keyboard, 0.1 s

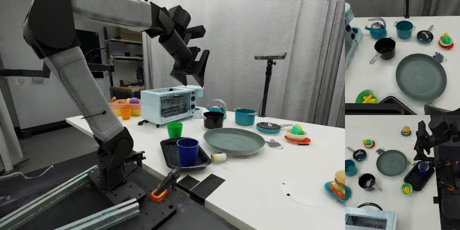R 73 53 622, 56 60 58, 71 2 -70, 73. Camera 327, -1 26 97, 100 3 0

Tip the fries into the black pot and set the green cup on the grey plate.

> a6 f12 w7 i2 q2 l1
